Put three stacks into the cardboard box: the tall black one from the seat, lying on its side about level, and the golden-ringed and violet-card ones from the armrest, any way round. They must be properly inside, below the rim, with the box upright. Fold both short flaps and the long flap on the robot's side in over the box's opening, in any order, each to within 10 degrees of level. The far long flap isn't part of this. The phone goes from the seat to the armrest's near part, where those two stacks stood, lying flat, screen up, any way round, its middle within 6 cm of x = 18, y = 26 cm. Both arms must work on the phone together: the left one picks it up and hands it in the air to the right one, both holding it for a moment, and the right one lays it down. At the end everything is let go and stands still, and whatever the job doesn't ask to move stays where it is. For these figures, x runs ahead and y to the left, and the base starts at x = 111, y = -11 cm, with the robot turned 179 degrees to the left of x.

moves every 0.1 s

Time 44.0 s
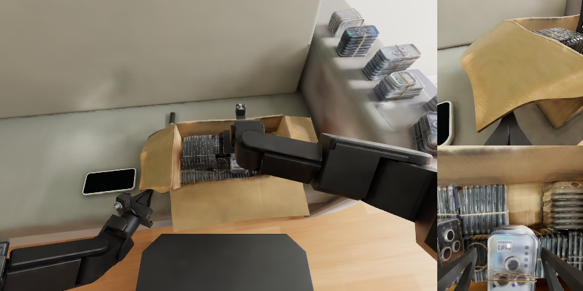C560 R518637326499595530600500502078e582579288 L452645298534525591594500465000e387575247

R500505494 L495468503504501499500
R501505495e499506494 L499462503504500499500
R500505495e499507493 L499466502503501499500e488485493
R500488494 L506466503499501500500e488484495
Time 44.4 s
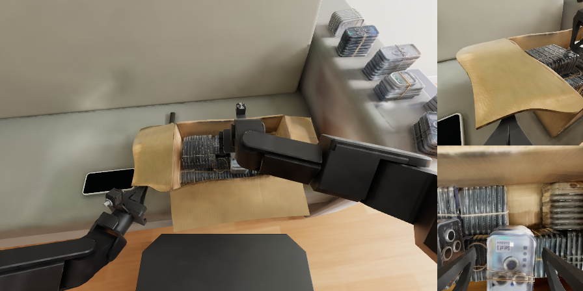C560 R518637325500596528600500501079e583579288 L451636298534525591594501465000e383569246

R500469493 L509461503496500502500
R500452500 L520453502493503501500
R504449500502498501500 L526453504491505501500
R519465495 L531458505492505501500
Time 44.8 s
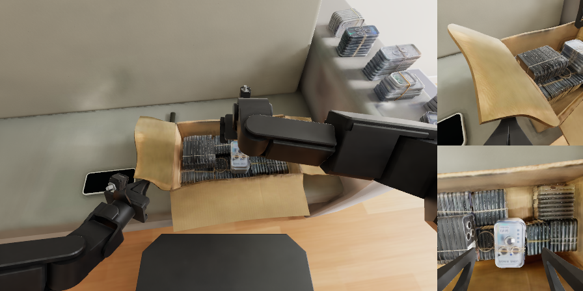C560 R519619326500596528600501499079e585569295 L457625298533541585593502463000e381564249

R526475493501499500500 L530466505492505501500
R528482491 L528474504493505500500
R528485490499501499500 L529479505494505501500
R529483492e527477498 L531485505493505502500
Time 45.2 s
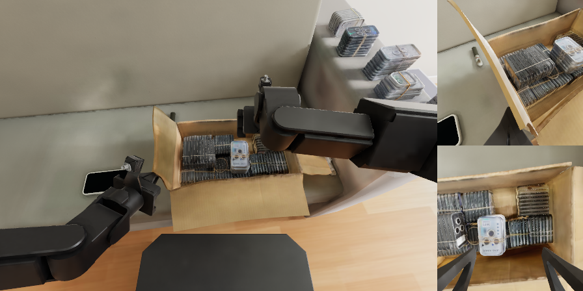C560 R530612324500596528600500497079e595561295 L465620299533555577591502459000e384564256

R532483493500501500500 L532487507493505501500
R523489493 L523488505497504500500e510505514
R521490492 L521492507497504500500e510504513
R526486491499501500500 L521500507493503502500
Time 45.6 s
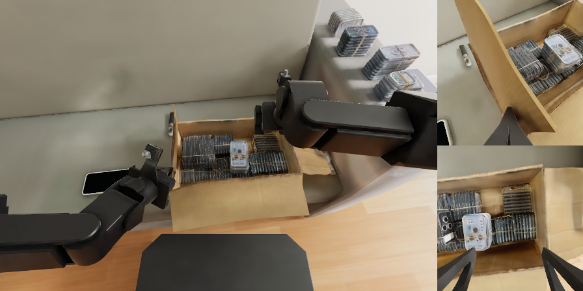C560 R540607323502596528600500495079e604555293 L473619301534563570590501456000e389566263

R535481493e532476488 L526499512493504503500
R523487496500502501500 L517498510497503502500
R521486495 L513503510497503502500
R524486492499501501500 L513512509494503505500
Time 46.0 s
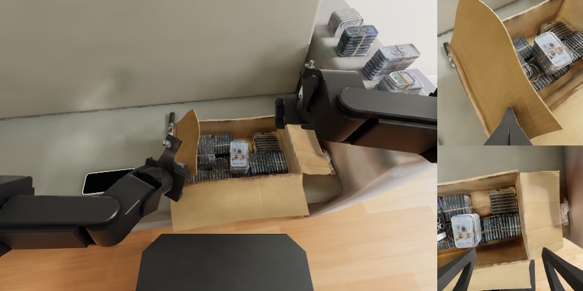C560 R550601322502596529600500492079e613549289 L480621304534571562588500452000e395567271

R534484491499503500500 L517512514494504505500
R523488494 L512507511497503503500
R520488493499501501500e519482488 L506506509500501502500
R524487491498501501500e522479483 L507511505498502503500
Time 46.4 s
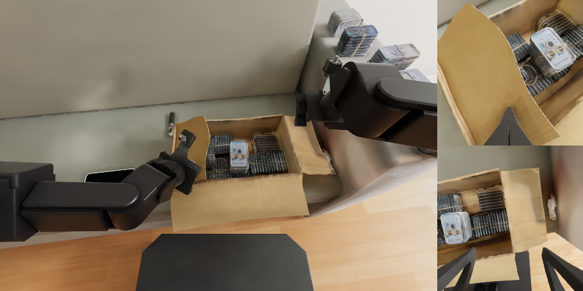C560 R561597320503596527599500489079e622543283 L485625307534575557586500449000e400569276

R536479495501503499500 L510513505497502503500
R524487495 L507507505e507504504
R520490492 L502504503e502502499
R524488491498500501500 L498503503
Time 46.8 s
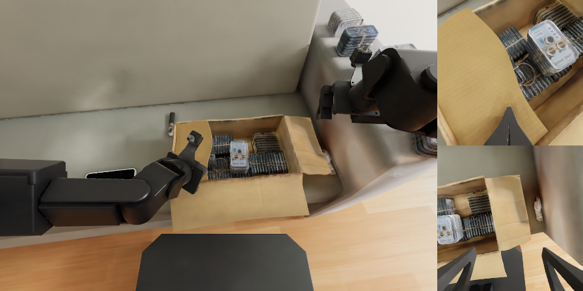C560 R571590320504596529599500488079e630537275 L488629308533577554585500448000e403570278

R536484491499504501500 L499505501
R525490493499503500500 L499503501
R521493492498502500500e513485481 L499502501
R524493490498501501500e515483475 L500503501
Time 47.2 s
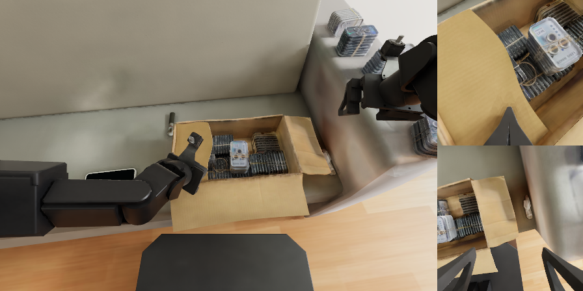C560 R581586319504596528599500484079e637531266 L488630308533577554585500448000e403571277

R538486492500504500500 L500504500
R526493491498503500500 L499503500
R524495493499503500500 L499503500
R527496493 L499503500
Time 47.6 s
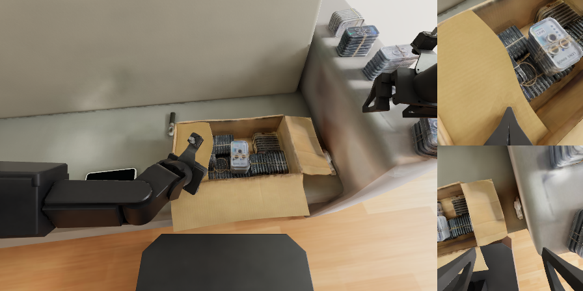C560 R591581317504596529599501484079e642526256 L488631308533577555585500448000e403571277

R541494491498505500500 L498503500
R532500492497507499500 L498503500
R529501494498505500500 L496496500500501501500
R530501493498503501500 L494489499
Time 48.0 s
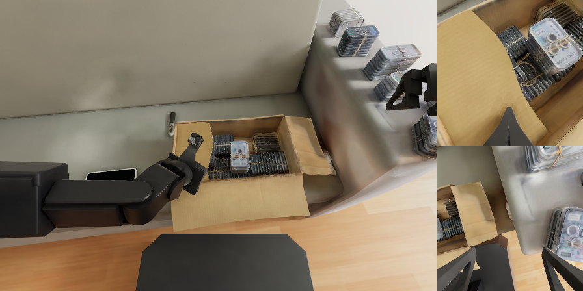C560 R602579316505596529598501481079e645521246 L488630308533577554585500447000e403571277

R546499489498507499500 L492483498500502501500
R534500492498506499500 L493484499
R530502492497505500500 L482483499502505500514
R532502492497504501500 L473482496502509499507
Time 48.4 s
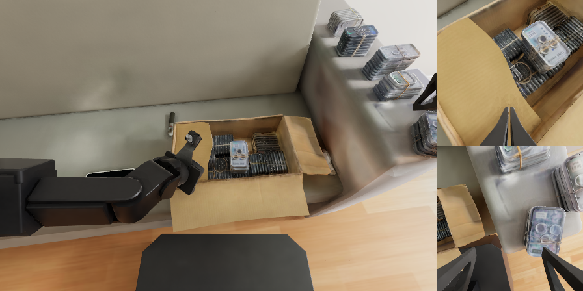C560 R613577314506596529598500478079e647517237 L486626306539577551581499441005e398566276

R543501490498507500500 L462480499502507501500
R536508492498506500500 L459488501502507501512
R524518494497504500500 L463492502502509499515e466466475
R518524494497503501500 L453498505501507502509
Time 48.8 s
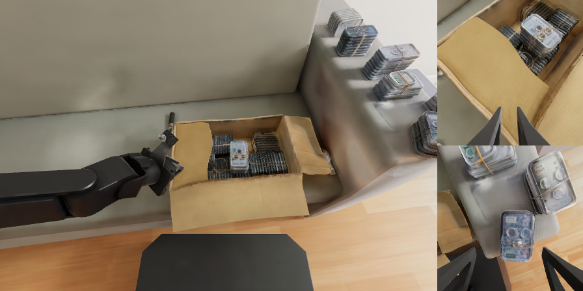C560 R625579313508595530597500474079e648514231 L474622304548575545571497429018e385553268

R513518494497502501500 L463499509502501503500
R508512492495502501500 L464501507502502503517
R506507494497502501500 L466499504502508500517
R505506495498502500500 L449502508501506503509
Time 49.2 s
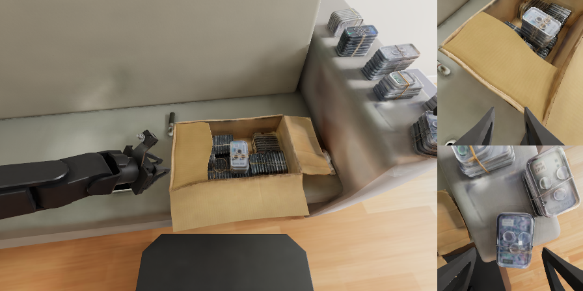C560 R626581313508595530597500474079e648514231 L464622305554573541562497422035e378545262

R504506493497502500500 L456504509501501504500
R504506494497502500500 L462503507501502503517
R503506494497502501500 L464501501501508501517
R502506494 L449503506502506503509
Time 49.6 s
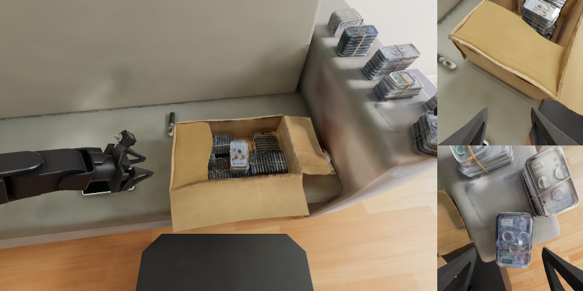C560 R626581313508595529596500474079e648514231 L452623305560572535554496416051e374538258

R503506495 L456504508502502505500
R503506495 L461504506501503504516
R503506495 L464500502501508501516
R503506495 L449503507502506503509e494488487
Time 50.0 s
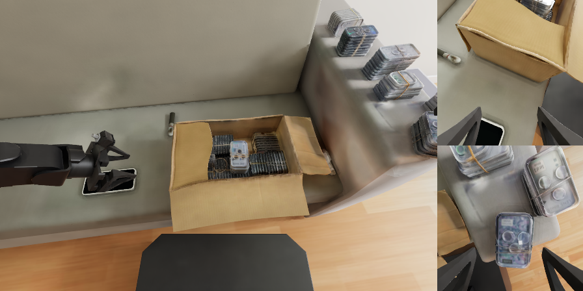C560 R626581313508595529596500473079e648514231 L441624305564572528544496410066e372533255

R503506495 L456503508502501504500e495492489
R503506495 L460502507502501503517
R502503496 L462501499501507501517
R502501498 L450502506501506503509
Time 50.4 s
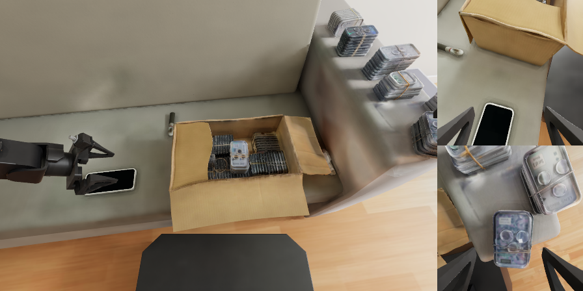C560 R627582312508596527596500473079e648514231 L428625305567571522535497406083e372532254

R501500498 L458500509502502504500
R501500498 L462504508502502504517
R501500498 L462508501501507501517
R501500498 L458510506501505502509
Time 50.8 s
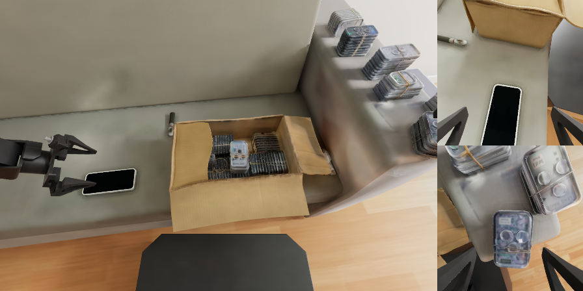C560 R627582312508596527596500473079e648514231 L414627306568571518527499404098e372532255

R501500498 L466520506501505503500
R501500498 L476526504501506501500
R501500498 L480529501499506501500
L482528498499504503500
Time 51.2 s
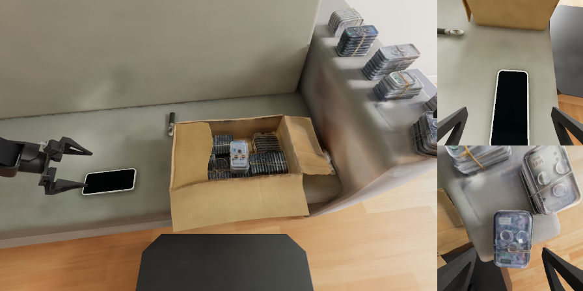C560 R627582312508596527596500473079e648514231 L406636308570570513517501402099e376537262

R501500498 L485525497499502503500e508517508
L488520495498503502500
L492514500
L493511501501501501500
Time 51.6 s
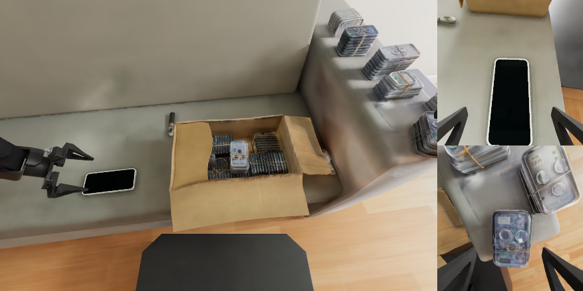C560 R627582312508596527596500472079e648514231 L403643308570570511515501401099e379543265

L493510498500502501500
L493511495498502502500
L495510496
L496509496500502502500
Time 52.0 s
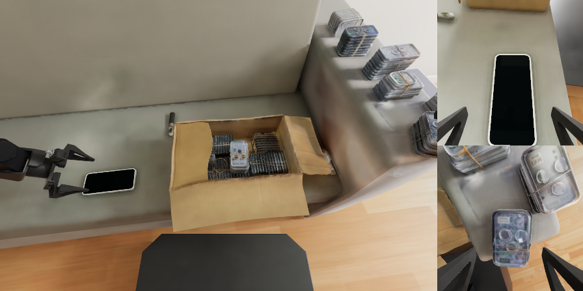C560 R627583312508596527596500472079e648514231 L402646308570571510513501401099e381546267

L495509495
L495507496
L497504496
L497502496
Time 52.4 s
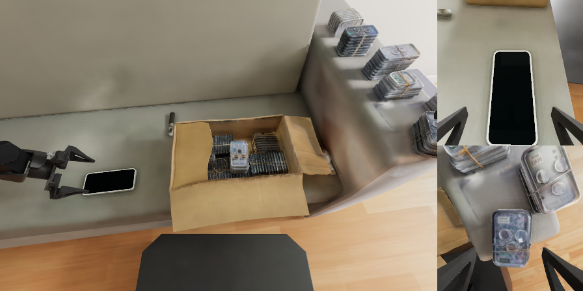C560 R627583312508596527596500472079e648514231 L401647308570571510513501401099e382547267

L498501496
L498502496
L498502496
L498501496
L498502496
L498501496
L498501496
L498501496
L498501496
L498501496
L498501497
L498500498
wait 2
R500508501 L499507499
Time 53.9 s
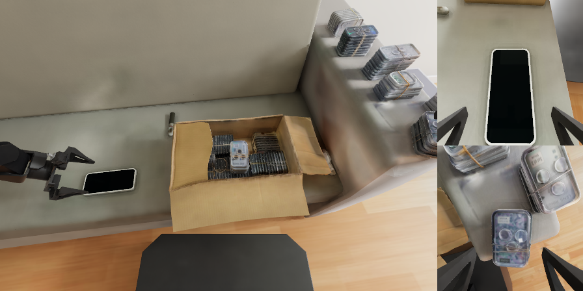C560 R627583312508596527596500472079e648514231 L401648307569571509512501401099e382548268

R501517501 L498514499
R502523500 L499520499
R502522501 L500520500
R500521503500501500500 L497518500
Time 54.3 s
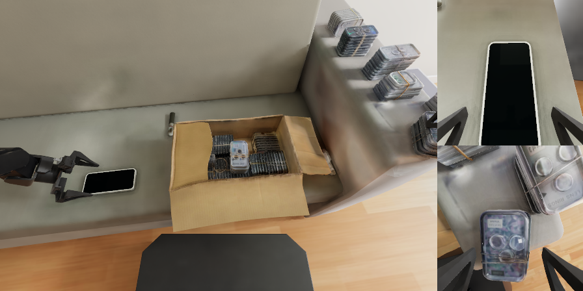C560 R629590311509596527596499471079e648515232 L401655307570571508511501401099e386553270

R498522503 L496516500
R498518502 L496513500
R499514502 L498509500
R499507503500500500460 L498508500
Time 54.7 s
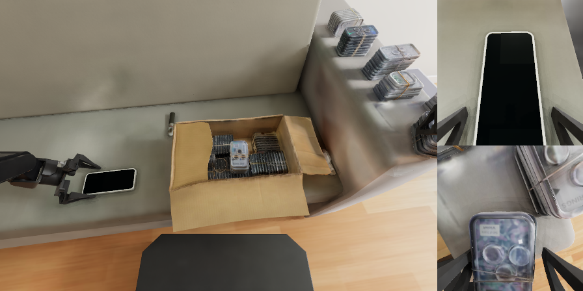C560 R629596311509596527596499470072e647517234 L400659307569571509512501401099e389557272

R498503503500500501460 L499508500
R497501503500500501460 L500506500
R498501503500500500460 L500502500
R498501503500500500460 L499500500499500500460
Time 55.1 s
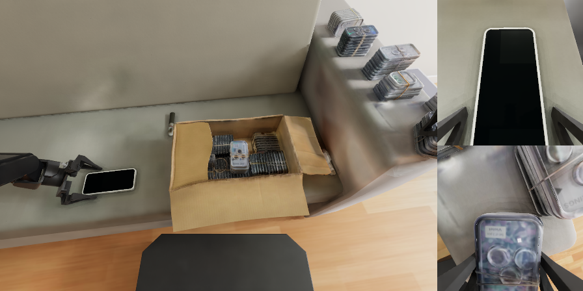C560 R629597311509596527596499470059e647517235 L400661307569572508512501401091e391559273

R498501503500500500460 L499500500499500500460
R498501503 L500500501500500500460
R498501503 L500500502500500500460
R497501503 L500500502500500500460
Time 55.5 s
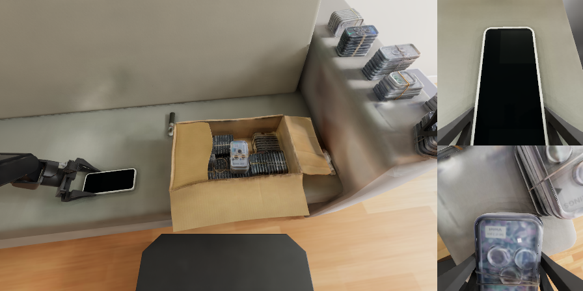C560 R629597311509596527595499470059e647517235 L400661307570571508512500401079e391559273

R498501503 L500500502500500500460
R491490503
R485479502500498500490
R472477506503491501490
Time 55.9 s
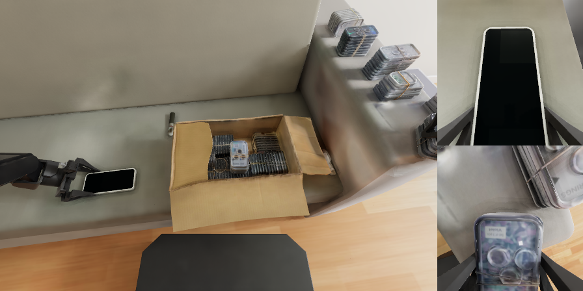C560 R627595309509597523595498470059e647517235 L400661307570571508512500401079e391559273

R463479509504486501490
R458486509503482500490 L501489501
R454490511504479501490 L501479501
R463494508503485502490 L502479500
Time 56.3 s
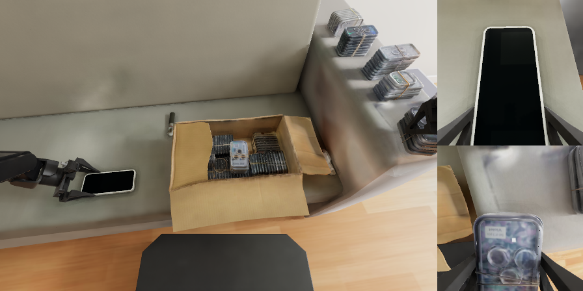C560 R614592311503597525599500490059e647518237 L400659305568573505510498401079e388556272

R467493507503486500490 L503470503502499498490
R463493507503482500490 L507462508503499498490
R465494507503486502490 L508464510504500496490
R470494506503487500490 L510465509503500497490
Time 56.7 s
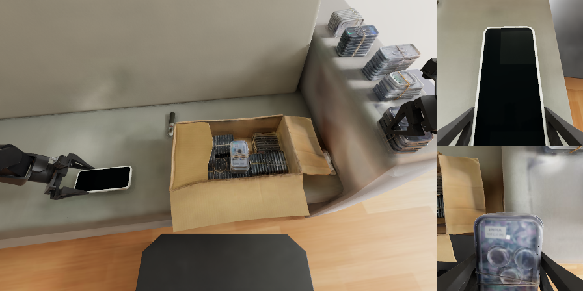C560 R605592312498597526600500507059e647521240 L400650305567574506511498401079e382547267

R470494506503485499490 L515462506502500497490
R464494506502485501490 L516454508504500496490
R464494506502485501490e496514513 L514454509504499497490
R467494507503485501490e496513512 L517454506503500497490
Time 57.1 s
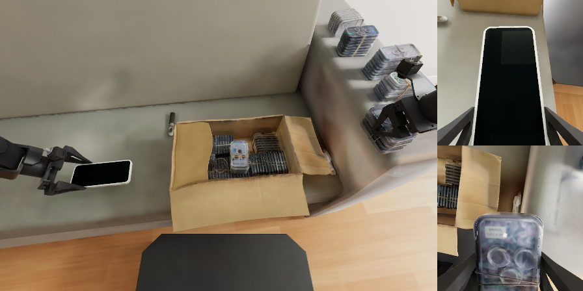C560 R595592313494597524597499525059e646524245 L405638305567574506511498401079e376539262

R466496505503485502490 L518453506503501497490
R478495504503490501490 L513465507504501497490e491486484
R478495504503490501490 L513467507504500497490e492487484
R474496504502487500490 L516464503
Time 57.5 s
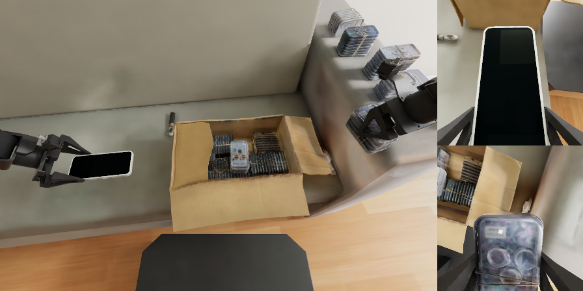C560 R587593313490597524592500538059e645527248 L410627306567574506511498401079e373533257

R470498506502485500490 L517459500501501497490
R470499507503484501490 L522457507504501498490
R474501507503484501490 L528460508504500498490
R479501508503487500490 L527467503503502497490
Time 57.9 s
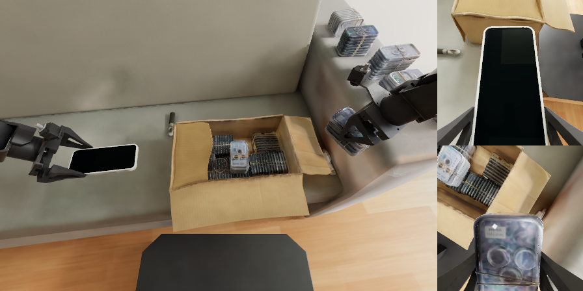C560 R576595312484596521581501558059e642530254 L418616306568573506511498401079e371528253

R482503510503489500490 L530473503503502497490
R482504510503488500490 L534476504503500498490
R483504510502488500490 L536477503503502498490
R483504510502488500490 L538479503503502497490
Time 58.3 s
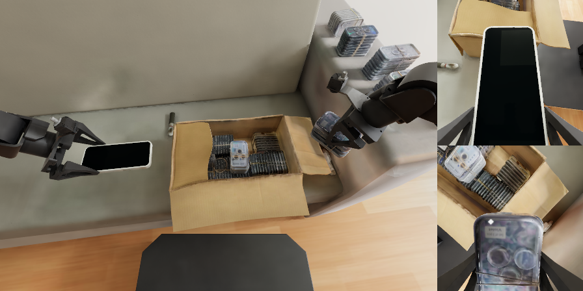C560 R569598313480596517569502572059e640533258 L429612306567574506512498401079e371527254

R484504512503488499490 L540482504503501497490
R483505510503488500490 L545484502503503497490
R489501510503493500490 L534486501503504497490
R490501510503493499490 L533485500502503497490e502508504
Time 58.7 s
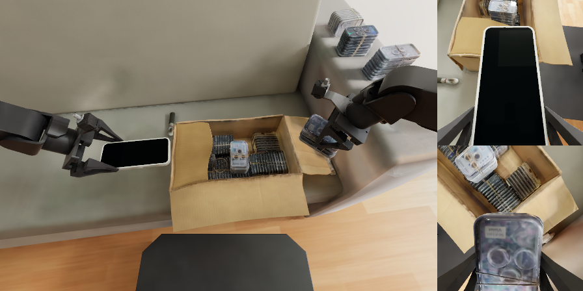C560 R565601314477596515558502581059e637536263 L440610307567574507511499401079e372529256

R486502510503489500490 L535486502e503509505
R480505509502487500490e489512516 L547484501502502495490
R488501510503493500490e492509510 L536487496501504495490
R488502509502494501490 L532487497501503497490
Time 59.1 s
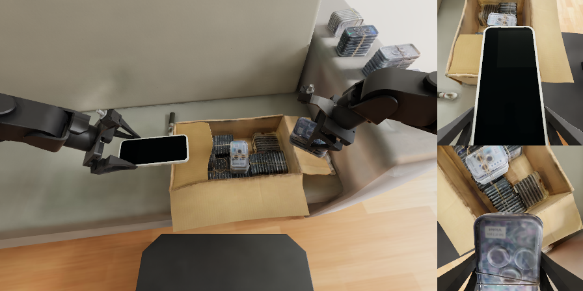C560 R559604314475596511545501589059e634539268 L452608308567574508511500401079e374533260

R486504508502489500490 L533488501
R482507510502488500490 L545486498501503496490
R486502509502493500490 L536486495501504495490
R489501510503493500490 L531487496501503497490
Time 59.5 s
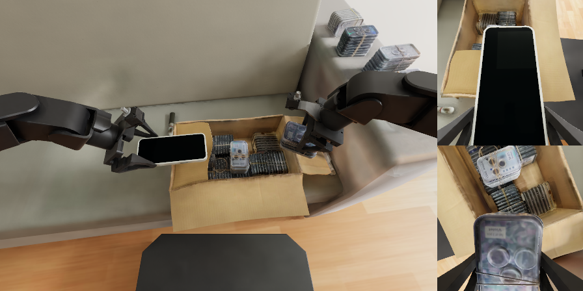C560 R554607315473596507533502594059e631542272 L464607308568573507511500401079e377537265

R486502510503489500490 L533488499
R482505511502488500490 L544486498501503497490
R486501510503493500490 L535484495501504496490
R487505510503491499490 L516486496501503497490e503505502
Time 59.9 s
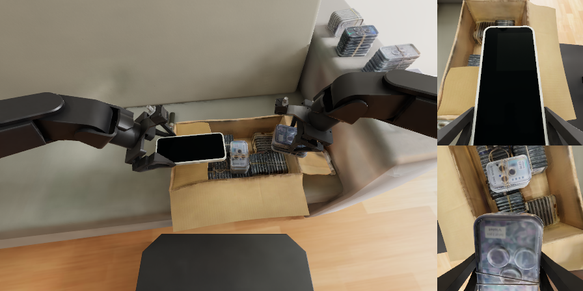C560 R549610315472596504518501598059e627543276 L475606307568573506509500400079e381541270

R483509508502486499490 L503490500e498501497
R483508510502489500490 L503490502501499497490
R486506510503492500490 L501492501
R493507509502494500490 L501492500
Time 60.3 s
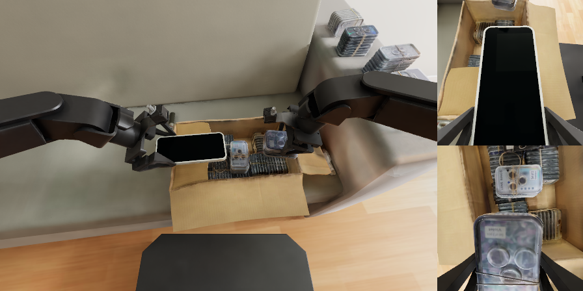C560 R544615315471596500503501600059e623546281 L475605308568573506509500400079e381541270

R495508509502495500490 L502492500
R493506508502495499490 L502492500
R493504505502495499490 L502492501
R494504506502496500490e493506504 L502491501
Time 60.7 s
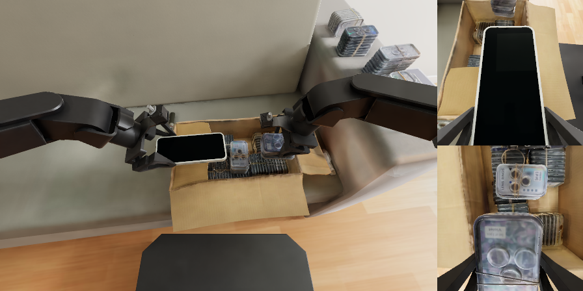C560 R543618316472596498497501600059e620547283 L475605307568573506509500400079e381541269

R494504505502496500490e494506503 L501491501
R494505505502497500490 L501492501
R493502505501497501490 L501492501
R495500506 L502491501
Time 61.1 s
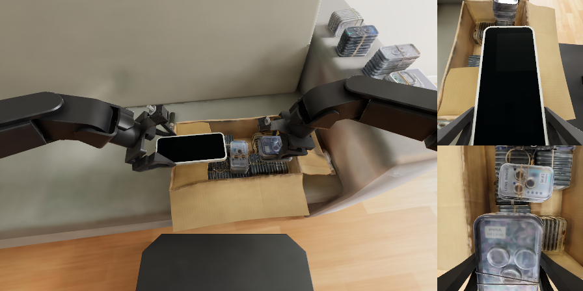C560 R542620316472596497493501600059e619549284 L475605307568573506509500400079e381541269

R497499506 L501491501
R497498505 L501491501
R496498505 L502492501
R496498505 L502492501
R496498505 L501492501
R496498505 L501492501
R497498505 L501492501
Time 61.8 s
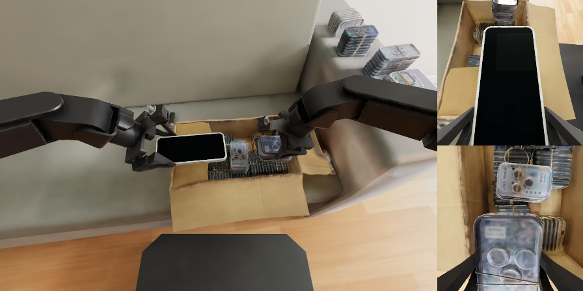C560 R542621316472596497492501600059e619549284 L475605307568573506509500400079e381541269

R497497504 L501492501
R499497503 L501491501
R499497503 L501492501
R499498503 L502492501
R499498503 L502491501
R500510503 L501492501
R500522503 L501492501
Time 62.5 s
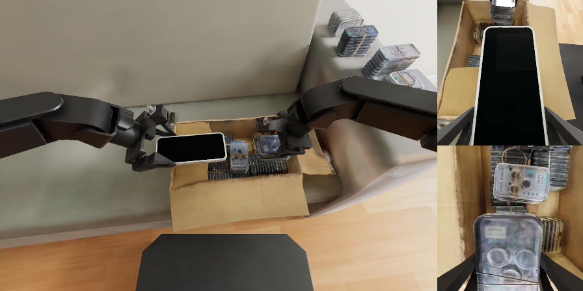C560 R541623317472596499492499600059e618550284 L475605307568573506509500400079e381541269

R501531500 L502492501
R501532499 L501492501
R502529501 L501492501
R502527500 L501492501
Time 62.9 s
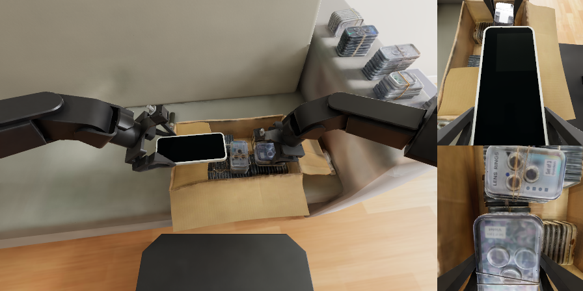C560 R542634318471596499492499600059e615555284 L475605307568573506509500400079e381541269

R502520499 L501492501
R501513499 L501492501
R500509501 L501493500
R499509500 L501495499
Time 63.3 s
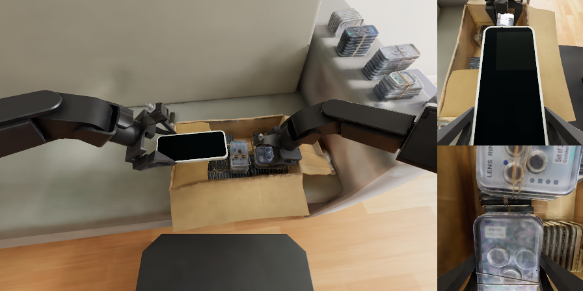C560 R542639318471596499493499600059e613558284 L476604308569572507509500400079e381541269

R499507498500500499525 L500496499
R500503498500500499525 L500497500
R499500500500499500522 L499498500
R499500500 L499498501
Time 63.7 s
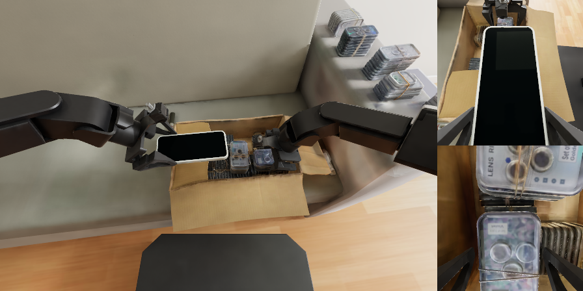C560 R542641318471596498493500600082e613558284 L476604307569572507509500400079e381541269

L499498501
L499498501
L499498501
L499498501
hold
R500482500
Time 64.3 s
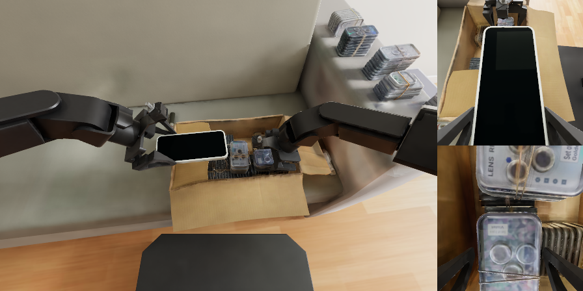C560 R542641317473596498493500600082e613558284 L476604308569572507509500400079e381541269

R500463500
R489448499501499506500e515484495
R487446498502499508500e516486493
R476449493501499514508
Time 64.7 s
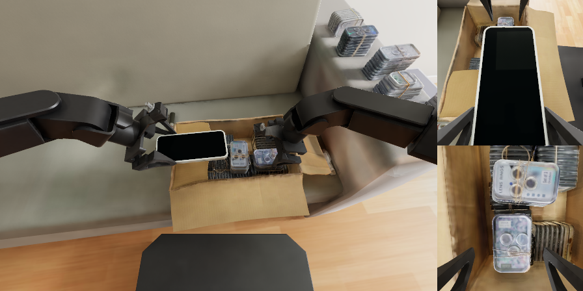C560 R539626316467594496493501600084e616554283 L476603308569572507509500400079e381541269

R468450490501498518508
R466450490500498518509
R466451490500498518506
R465456491500499517507
